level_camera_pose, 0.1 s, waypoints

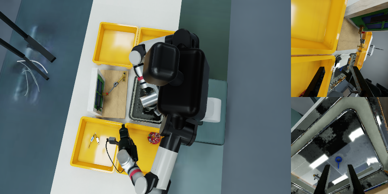R 34 1417 228, 0 100 0, -73 0 -68, 35. L -140 1329 53, -14 71 69, -14 -71 69, 63. Camera 1457, 0 98 20, 100 0 0
R509854307500600500427500432035 L465832263486571569486429569063

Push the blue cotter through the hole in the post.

R509855307500600500427500432035
